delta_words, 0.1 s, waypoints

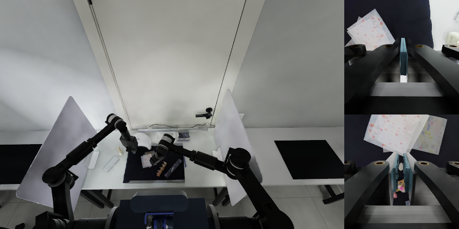R -126 1122 515, -19 95 24, 80 1 60, 6. L -279 1070 576, 2 100 7, -97 0 24, 0. Camera 1206, 0 75 66, 100 0 0

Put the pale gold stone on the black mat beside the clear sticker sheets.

R left 31 down 30 near 17 tipaway 2 ccw 4 tipleft 1 open 1 L left 1 away 1 ccw 1
